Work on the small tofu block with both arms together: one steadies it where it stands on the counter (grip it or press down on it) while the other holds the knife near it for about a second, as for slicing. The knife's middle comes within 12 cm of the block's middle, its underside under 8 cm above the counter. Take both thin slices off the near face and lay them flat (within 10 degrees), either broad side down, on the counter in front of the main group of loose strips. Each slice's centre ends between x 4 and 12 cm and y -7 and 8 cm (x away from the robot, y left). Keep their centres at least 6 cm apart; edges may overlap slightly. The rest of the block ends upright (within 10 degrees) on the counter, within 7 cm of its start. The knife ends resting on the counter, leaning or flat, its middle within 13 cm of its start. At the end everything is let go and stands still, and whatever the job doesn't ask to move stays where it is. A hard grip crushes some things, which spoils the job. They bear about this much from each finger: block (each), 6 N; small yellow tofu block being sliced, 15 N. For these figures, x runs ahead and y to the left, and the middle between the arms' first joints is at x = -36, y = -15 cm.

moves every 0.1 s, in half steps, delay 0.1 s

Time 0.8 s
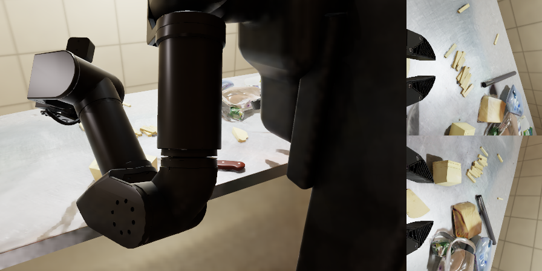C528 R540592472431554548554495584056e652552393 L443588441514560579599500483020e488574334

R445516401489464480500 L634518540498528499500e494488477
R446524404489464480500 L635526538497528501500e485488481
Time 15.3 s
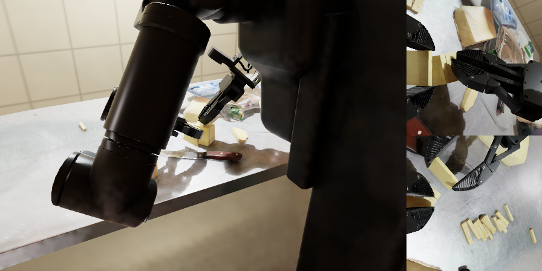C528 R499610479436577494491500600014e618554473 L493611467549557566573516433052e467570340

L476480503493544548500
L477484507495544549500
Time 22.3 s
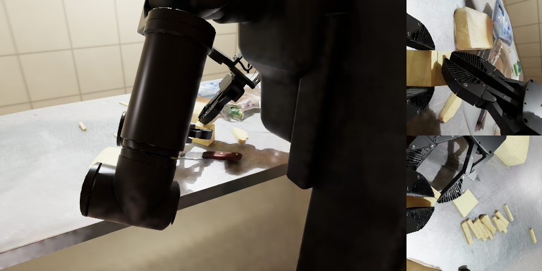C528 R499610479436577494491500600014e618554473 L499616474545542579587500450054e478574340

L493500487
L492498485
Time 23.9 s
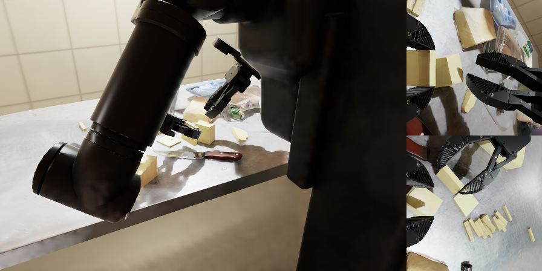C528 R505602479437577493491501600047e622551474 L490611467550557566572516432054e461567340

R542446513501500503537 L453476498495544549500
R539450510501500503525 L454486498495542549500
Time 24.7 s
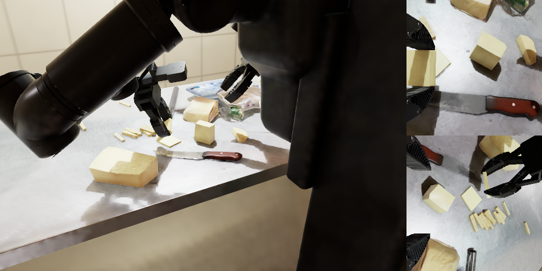C528 R516591482437577494491500600090e632543474 L472610465527591531496533406054e437552361

R494492498e502488507 L456522505493542548500
R494492498e502488507 L460522506494542546500
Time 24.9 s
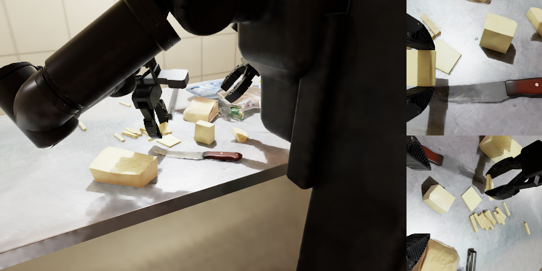C528 R516591482437577494491500600090e632543474 L468612465518595526480530407054e436551364

R497498501 L460522506494544546500
R498498499 L460524506492544546500
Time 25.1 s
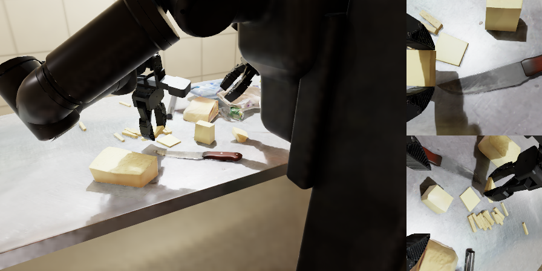C528 R515590482436577494491500600090e632542475 L463615465502598522457520412054e435550370

L467530506494538540500
L471534506495532536500
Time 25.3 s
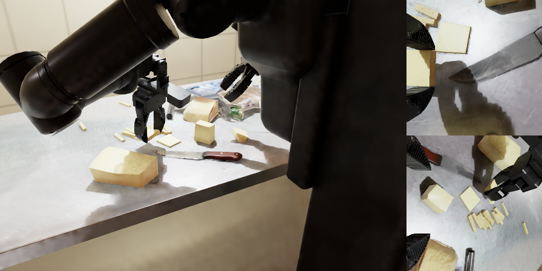C528 R515590482436577494491500600090e632542475 L459617466489597520441510420054e435549373

L485536502496518520500
L499534502498506506500
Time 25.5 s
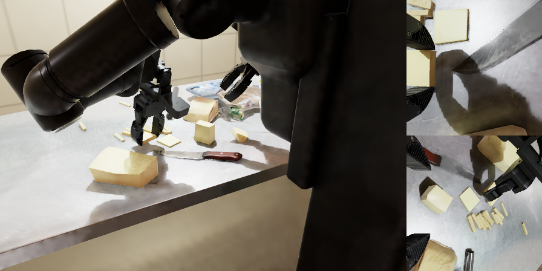C528 R515590482436577494491500600090e632542475 L456621466480596520433501426054e436549376

L500524500
L503518499
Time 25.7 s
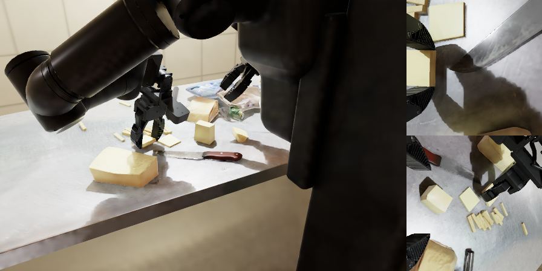C528 R515590482436577494491500600090e632542475 L455623466479596520432500427054e436550376

L502508501500500500510
L502504501498500499510
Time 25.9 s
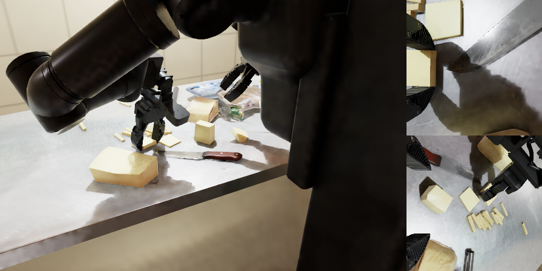C528 R515590482436577494491500600090e632542475 L455625466479596520432500427054e436550376

L502502501498500499508
hold
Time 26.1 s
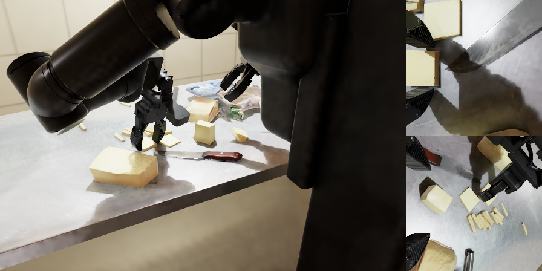C528 R515590482436577494491500600090e632542475 L456625466479596519432500427061e436550376

hold
hold
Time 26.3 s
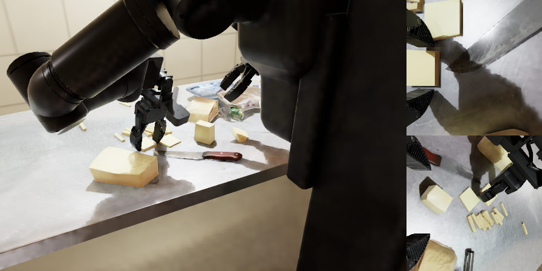C528 R515590482436577494491500600090e632542475 L456625466479596519432500427062e436550376

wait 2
L501476498
L499452497
L484426491503500499528
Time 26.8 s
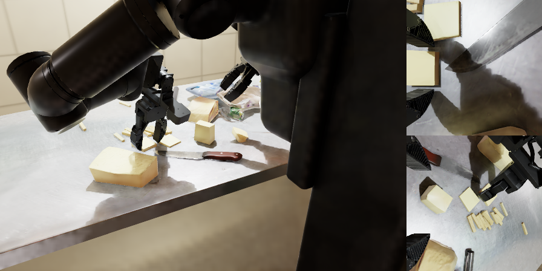C528 R515590482436577494491500600090e632542475 L456624465479596518432499427063e436550377

L471414478504500501528
L461410471503500503521
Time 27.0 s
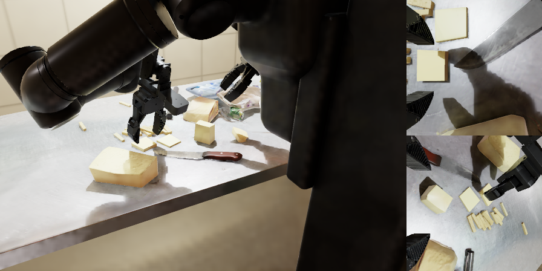C528 R515590482436577494491500600090e632542475 L454615464480596518432500427076e434547374

L464414468502500501508
L469436478
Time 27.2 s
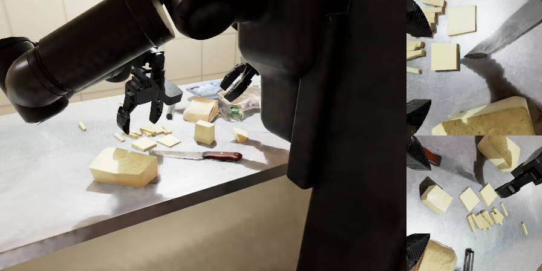C528 R515590482436577494491500600090e632542475 L452608461479596519432500427089e431543371

L479458487
L492480493
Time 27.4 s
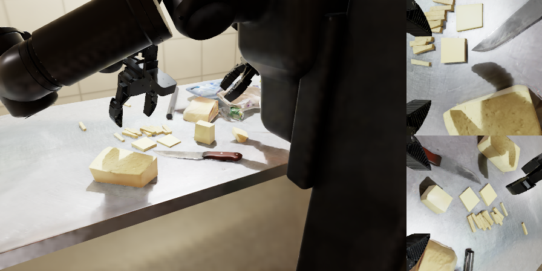C528 R515590482436577494491500600090e632542475 L448601458479596519432500426090e429539368

L494490498
hold
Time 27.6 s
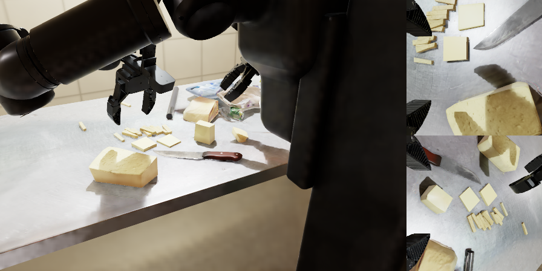C528 R515590482436577494491500600090e632542475 L448599458479596519432500426090e428538367

hold
hold
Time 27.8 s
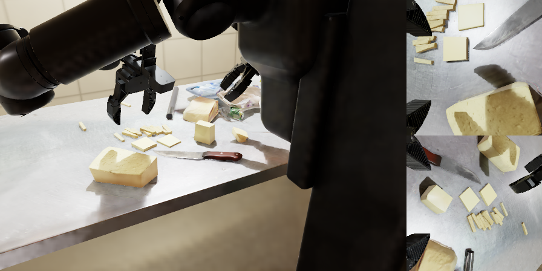C528 R515590482436577494491500600090e632542475 L448599457479596519432500427090e428538367

hold
hold
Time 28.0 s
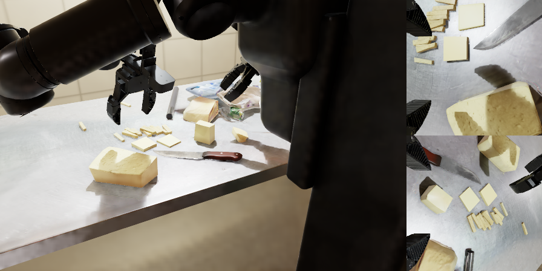C528 R515590482436577494491500600090e632542475 L448599457479596519432500427090e428538367

hold
hold
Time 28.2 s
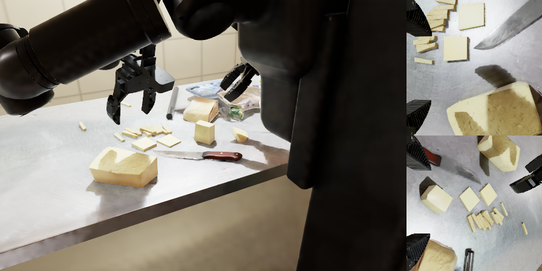C528 R515590482436577494491500600090e632542475 L448599457479596519432500427090e428538367

hold
hold
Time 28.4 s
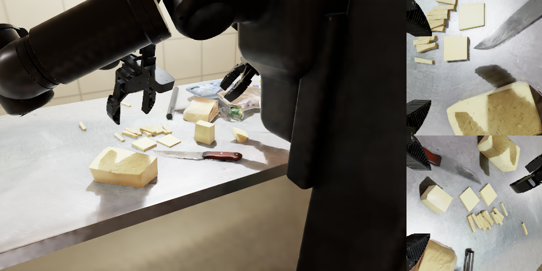C528 R515590482436577494491500600090e632542475 L447599457479596519432500427090e428538367

hold
hold
